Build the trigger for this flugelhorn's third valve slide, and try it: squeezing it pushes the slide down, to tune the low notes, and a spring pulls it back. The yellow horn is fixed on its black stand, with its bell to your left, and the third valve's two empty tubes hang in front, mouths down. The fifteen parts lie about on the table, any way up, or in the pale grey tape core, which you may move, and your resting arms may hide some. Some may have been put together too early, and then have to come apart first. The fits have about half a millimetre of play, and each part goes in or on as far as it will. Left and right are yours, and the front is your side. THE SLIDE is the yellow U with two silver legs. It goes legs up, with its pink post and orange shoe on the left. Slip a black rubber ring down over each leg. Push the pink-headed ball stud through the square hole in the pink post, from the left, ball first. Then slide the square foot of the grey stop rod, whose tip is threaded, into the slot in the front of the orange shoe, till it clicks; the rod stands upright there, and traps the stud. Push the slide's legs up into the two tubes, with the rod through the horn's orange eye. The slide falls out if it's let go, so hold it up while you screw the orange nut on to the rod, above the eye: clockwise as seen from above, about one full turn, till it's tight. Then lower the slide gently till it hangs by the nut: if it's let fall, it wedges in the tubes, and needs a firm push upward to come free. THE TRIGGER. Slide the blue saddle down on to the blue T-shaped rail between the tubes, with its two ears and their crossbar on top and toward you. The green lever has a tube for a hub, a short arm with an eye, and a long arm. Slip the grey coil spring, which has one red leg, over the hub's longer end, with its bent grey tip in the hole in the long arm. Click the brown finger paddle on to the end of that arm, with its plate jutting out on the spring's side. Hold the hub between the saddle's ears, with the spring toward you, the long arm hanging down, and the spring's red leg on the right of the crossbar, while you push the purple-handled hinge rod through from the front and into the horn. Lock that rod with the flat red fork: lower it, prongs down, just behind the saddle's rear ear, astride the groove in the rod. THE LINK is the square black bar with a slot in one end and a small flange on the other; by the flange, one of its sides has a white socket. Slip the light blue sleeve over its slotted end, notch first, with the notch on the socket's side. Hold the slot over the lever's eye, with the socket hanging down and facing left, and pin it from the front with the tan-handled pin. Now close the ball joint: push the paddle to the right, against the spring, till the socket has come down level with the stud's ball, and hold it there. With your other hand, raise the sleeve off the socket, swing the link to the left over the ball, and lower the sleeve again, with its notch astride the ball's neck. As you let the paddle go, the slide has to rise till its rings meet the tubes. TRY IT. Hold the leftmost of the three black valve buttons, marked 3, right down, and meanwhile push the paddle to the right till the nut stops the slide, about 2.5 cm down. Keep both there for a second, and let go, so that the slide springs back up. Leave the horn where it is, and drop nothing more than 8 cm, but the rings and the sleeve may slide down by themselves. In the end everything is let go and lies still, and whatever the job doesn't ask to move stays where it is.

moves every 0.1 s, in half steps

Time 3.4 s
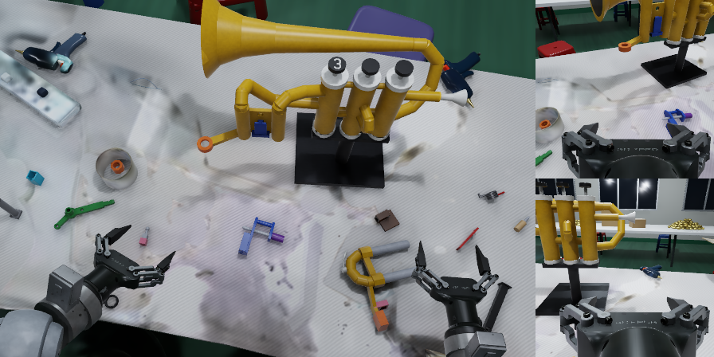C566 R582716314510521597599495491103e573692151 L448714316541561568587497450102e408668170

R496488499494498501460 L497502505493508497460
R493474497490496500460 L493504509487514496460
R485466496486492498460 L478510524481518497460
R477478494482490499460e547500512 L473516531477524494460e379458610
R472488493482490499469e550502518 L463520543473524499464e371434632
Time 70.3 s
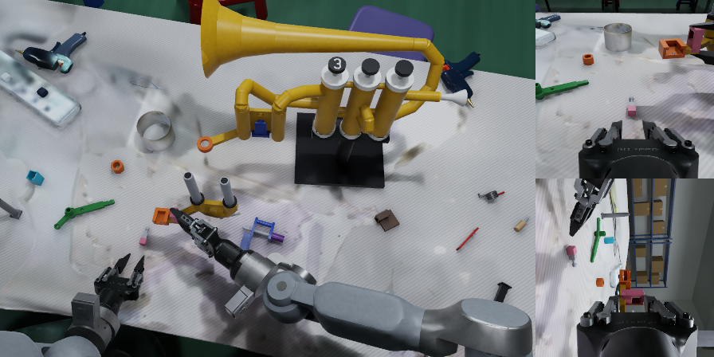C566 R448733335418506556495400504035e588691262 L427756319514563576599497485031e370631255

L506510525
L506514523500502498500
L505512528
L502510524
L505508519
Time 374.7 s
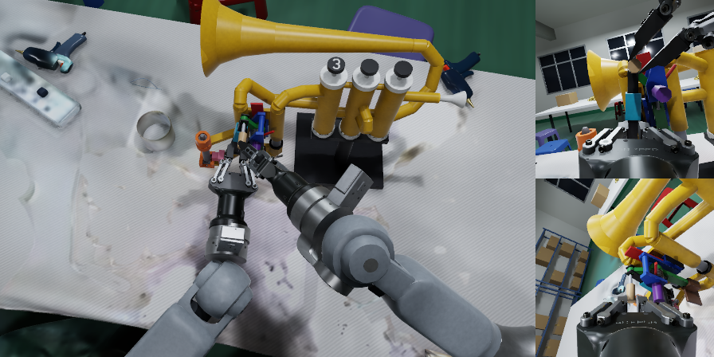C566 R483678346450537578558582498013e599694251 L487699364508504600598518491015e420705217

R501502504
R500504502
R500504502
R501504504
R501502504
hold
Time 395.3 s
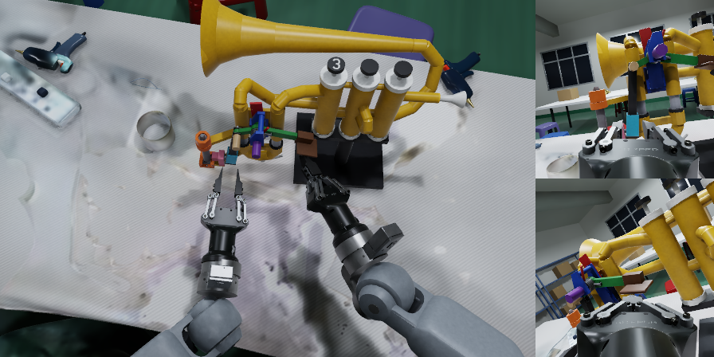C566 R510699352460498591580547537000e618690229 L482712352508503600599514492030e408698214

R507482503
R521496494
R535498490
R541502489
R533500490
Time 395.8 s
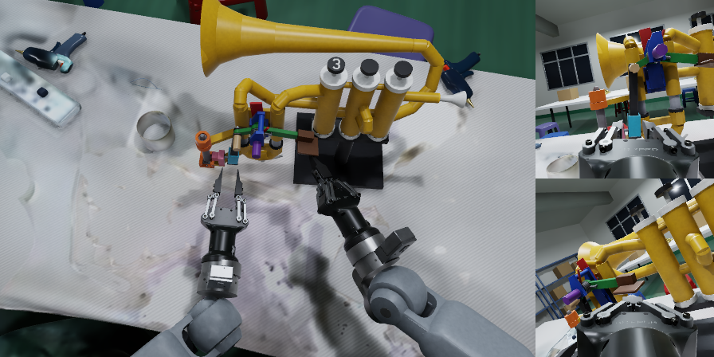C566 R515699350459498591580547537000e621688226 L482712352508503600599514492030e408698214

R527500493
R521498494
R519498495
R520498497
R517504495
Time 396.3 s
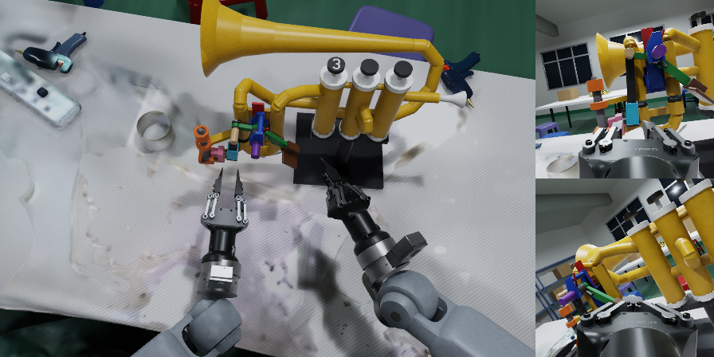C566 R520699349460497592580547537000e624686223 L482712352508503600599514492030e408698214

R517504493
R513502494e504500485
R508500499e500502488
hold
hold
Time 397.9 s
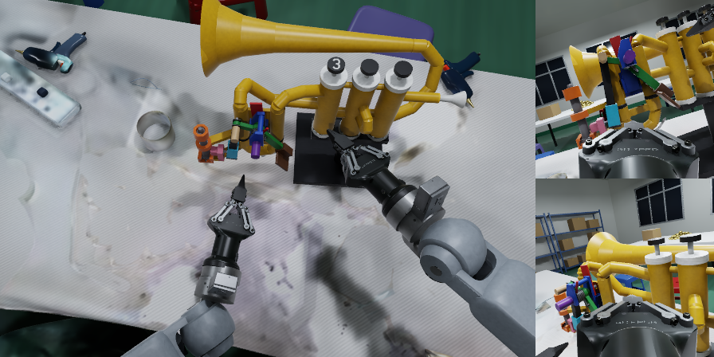C566 R523684357445512583583512554000e632672233 L490712348522502598593529479000e402695217

R509448531507492481500 L517502495499508508500
R509448531507492481500 L518500497501508508500
R504454534503488471500 L526500496502510510500
R507450531507494481500 L518502497501506508500
R505454530506492479500 L518502497501508508500
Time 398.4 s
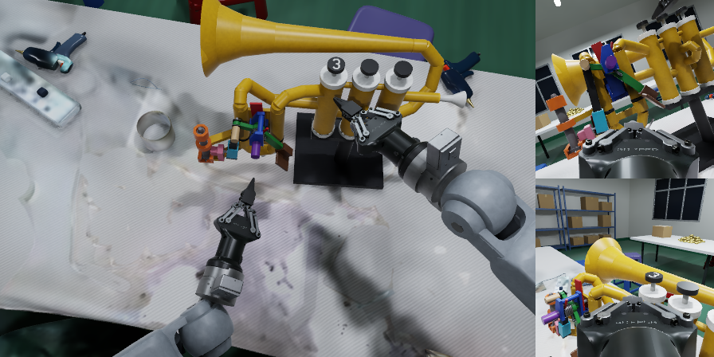C566 R524673363441520578579493561000e633662243 L495713346529503596589536472000e400693219

R504458534505486469500 L526502496502512510500
R508434547508486466500 L528500499502512512500
R508442547506486466500 L531500501502512512500
R508452545506486466500 L532500511502512512500
R510458543508486466500e492404550 L532500519502512512500
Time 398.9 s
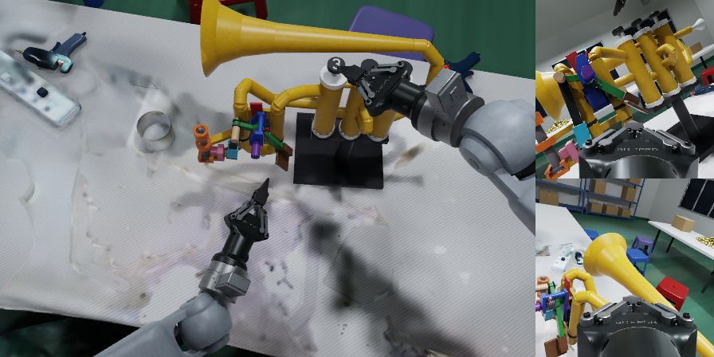C566 R526663372439534572565470570000e632649255 L502713346538504592582544464000e398693224

R508482537507488468500e493410540 L524500530501506508500
R509498531505490473500 L516502534
R504510522502492477500 L513502530
R505504515502496487500 L507504517
R501508508e499472504 L504504511
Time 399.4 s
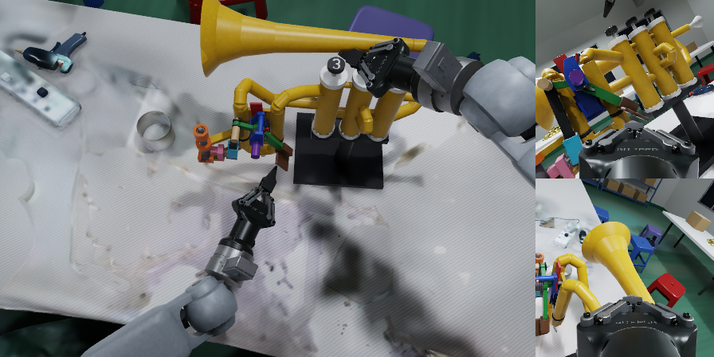C566 R527662378440544567550455574000e630634262 L506713353540505591580548463000e400695229

R503516504502500498500e502474500 L504506510
R507518503 L503504508
R506514501500500498500 L503504506
R504512501 L503504508
R504514501500500498500 L503504508
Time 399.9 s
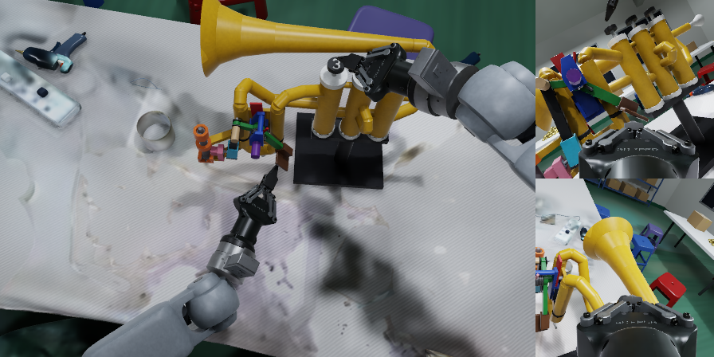C566 R528665378441544567549453574000e630631262 L507713354540505591580548463000e401696230

R505514503e500480500 L503504508
R502512502e500476500 L503504506
R505504503 L503502504
R505500503
R505498503
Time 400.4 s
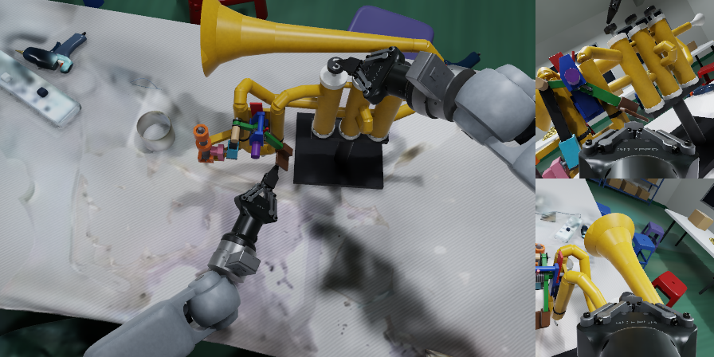C566 R528667378441545567549453574000e630629263 L508713355540505592580547463000e402696231

R504498501
R502500502
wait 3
R502510502
R502520502
R502528500
R502530500
R502530498e500498500
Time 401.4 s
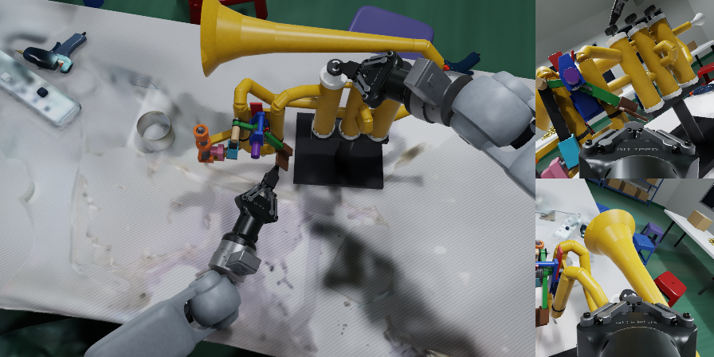C566 R528671379441544568549453573000e631630262 L508713355540505592580547463000e403697231

R502534498e500496500
R502522498 L518490497
R502514498 L536478496
R502508498 L546462494
R502508498 L546458496
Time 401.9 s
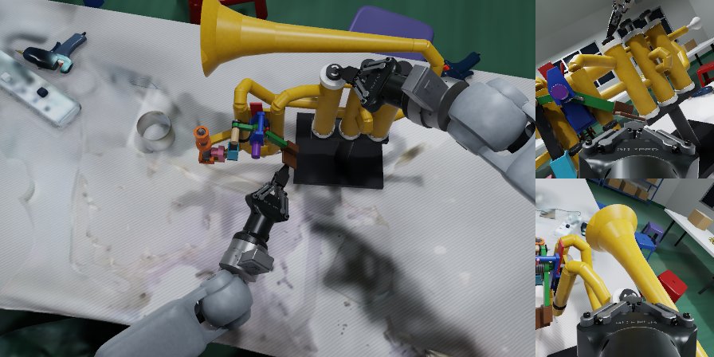C566 R528674378441544568549453573000e631630262 L513711355539506592580547463000e406699232

R500506500 L528470497
R500506500e498486502 L522470496
Re498484502 L522470496
L526464498
L516476497
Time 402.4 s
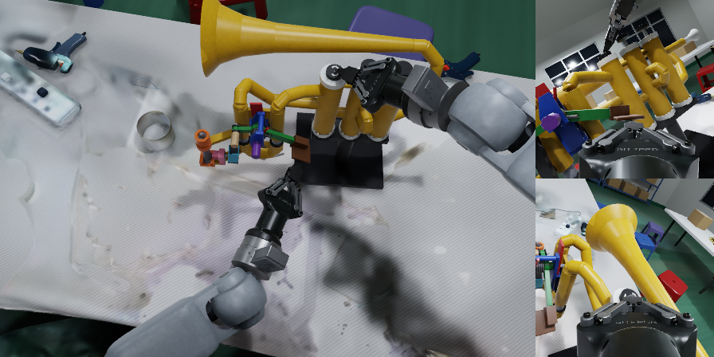C566 R528674378441544568549453574000e631628263 L519705354540506592580547462000e410702233

L510478498
L510478498
L512474498
L510476498
L508478499
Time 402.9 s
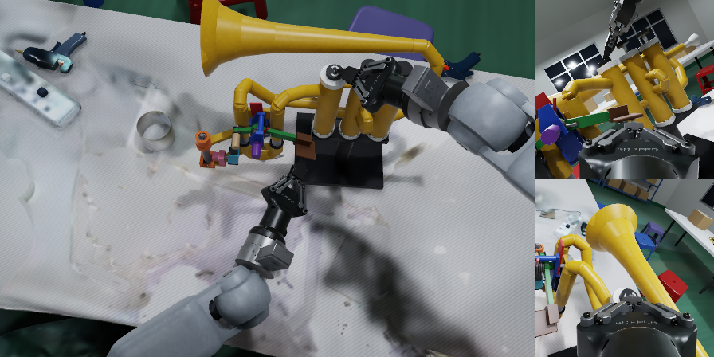C566 R528674378441544568549453574000e630628263 L521701354540506592580547462000e411702234

Re498486502 L508478499
Re498484502 L508478499
L508480497
L506484497
L504488499
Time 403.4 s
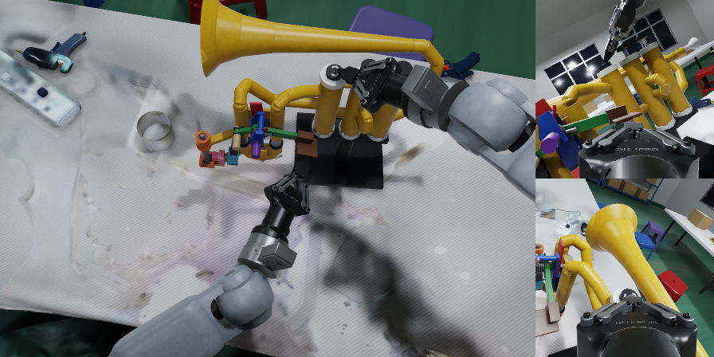C566 R528674378441544568549453574000e630626263 L522699354540506592580547462000e412703235

L502488500
L502490500
L502492500
L500494500
L500496500
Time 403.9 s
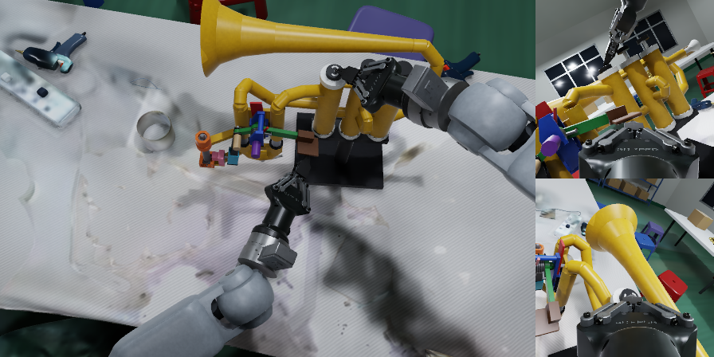C566 R528674378441544568549453574000e630626263 L522698354540506591580547462000e412703235

hold
hold
hold
hold
hold
hold
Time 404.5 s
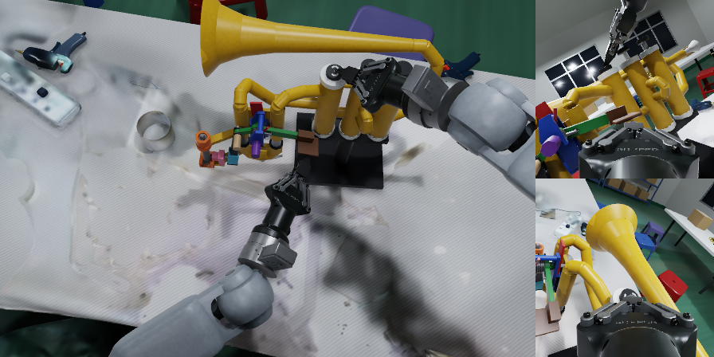C566 R528674378441544568549453574000e630626263 L522698354540505591580547462000e412703235

hold
hold
hold
hold
hold
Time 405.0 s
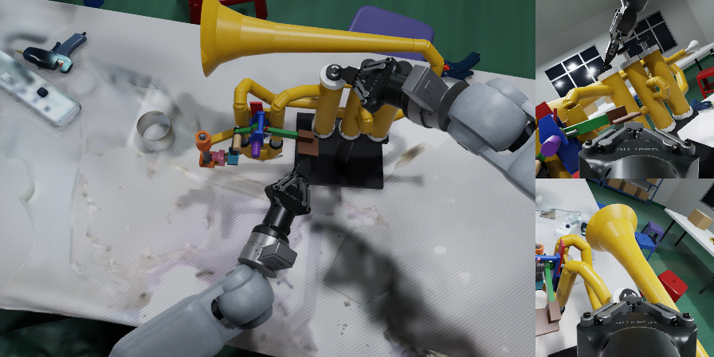C566 R528674378441544568549453574000e630626263 L522698354540505591580547462000e412703235

hold
hold
L524508486
L548516471
L555522466
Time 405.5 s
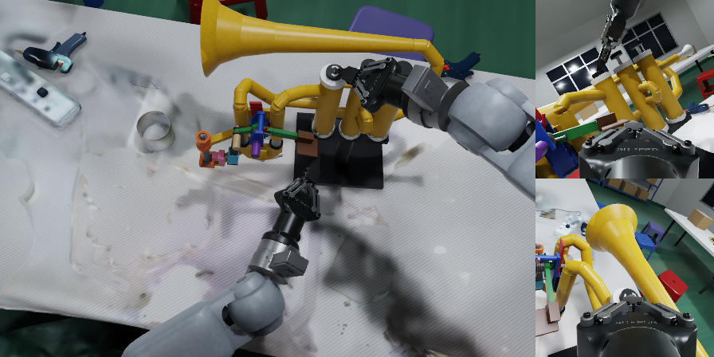C566 R528674378441544568549453574000e630626263 L528698350540504592580547463000e415705234

R500486500 L528518483
R500470500 L506518497
R498462500 L498512500
R498474500 L500512500
R498478500 L500512500
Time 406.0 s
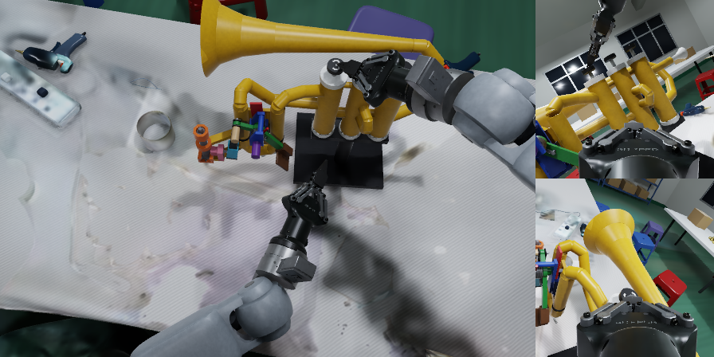C566 R528670378441545567549453574000e630623263 L530699349540504591580547463000e417706234

R498476498 L500512500
R498474498e498476500 L500510500
R496476501e498476500 L500506500
R496478501 L502504498
R496480501
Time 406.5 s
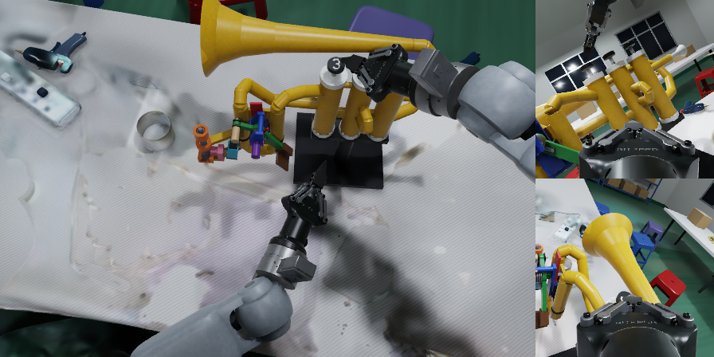C566 R529666378442545567549454574000e630620262 L530700349540505592580547463000e418706234

R496480499
R494478499
R494482501
R494486501
R494490499
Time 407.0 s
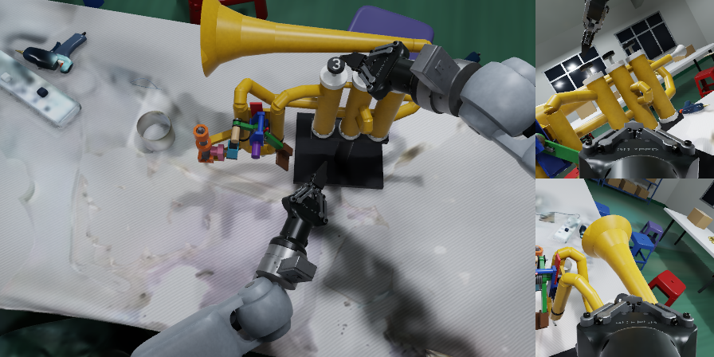C566 R529665378442545567549454574000e630619262 L530700349540505592580547463000e418706234

R494490501
R494490501
R496492499
R498496500
hold
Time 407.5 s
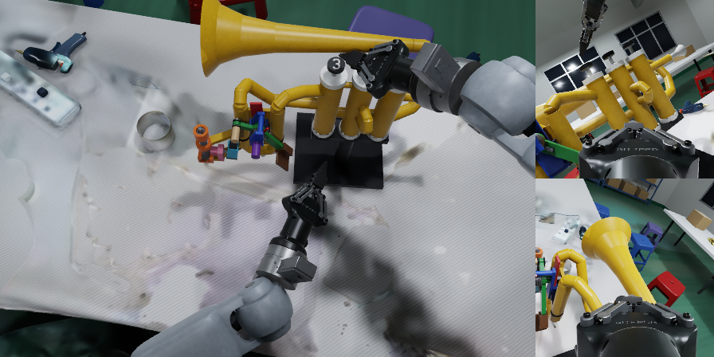C566 R528664378441545567549453574000e630619262 L530700349540505592580547463000e417706233

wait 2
R507492491 L494500489
R513486483 L490500477
R519486482 L488498476
R512494490 L494494487
R510496490500500500540 L494494489502500500540
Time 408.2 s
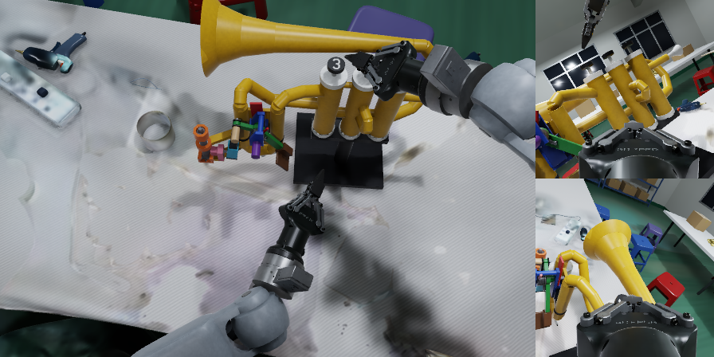C566 R530661376441545567549453574000e632618259 L529701345540506591580547462000e415705231

R510494490500500500540e506482489 L492496489502500500540
R513492492500500500537e506480487 L494498487502500500537
R511496492500500498517 L494496489502500502518
R511498492500502498506 L494496489502500502507
R511498492 L492496489
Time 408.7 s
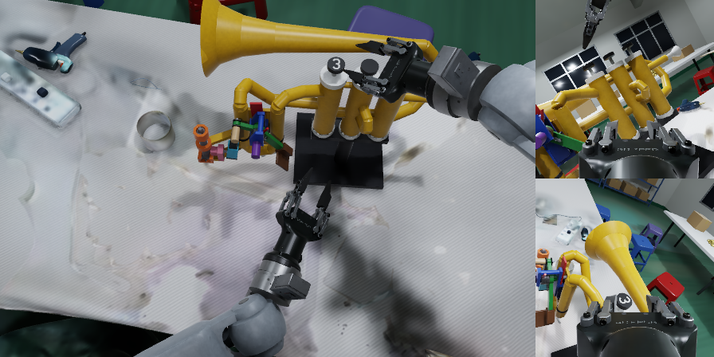C566 R532659373441545567548453574044e634615257 L527701342540505592580548463045e413704229

R511498492 L494496491
R508500497 L497496496
R504502497 L498494500
R504502499 L498496500
R504502499 L498496500
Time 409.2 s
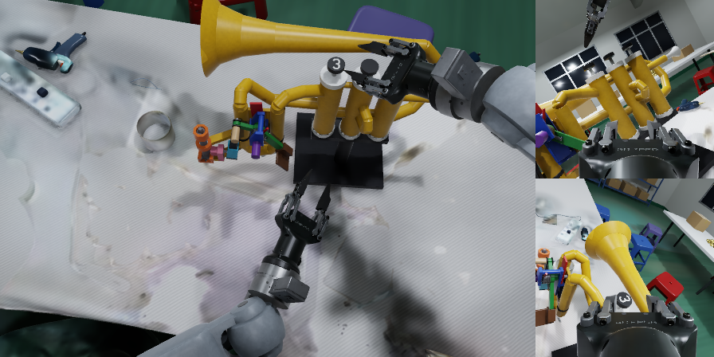C566 R533659373441545567548453574044e634615256 L527701341540505592580547462045e413703228

R504502499 L498496500
R504502499
hold
hold
hold
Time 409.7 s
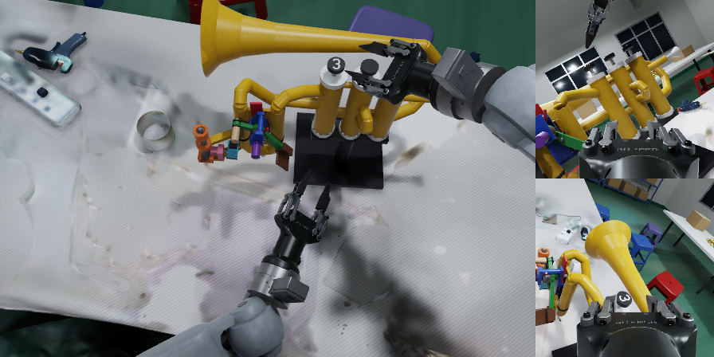C566 R533659373441545568549453574044e634615256 L527701341540505592580548463045e413703228

hold
hold
hold
hold
hold
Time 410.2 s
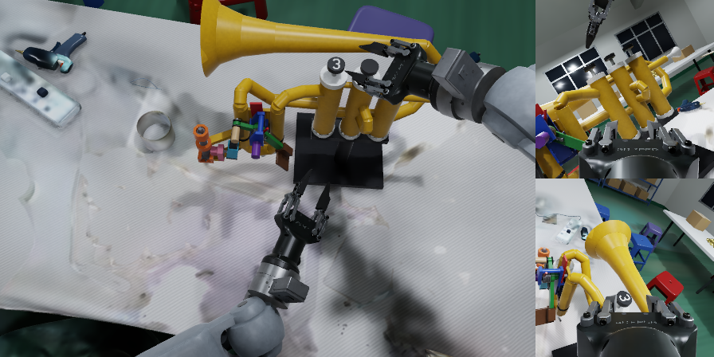C566 R533659373442545568549453574044e634615256 L527701341540505592580548463045e413703228

done
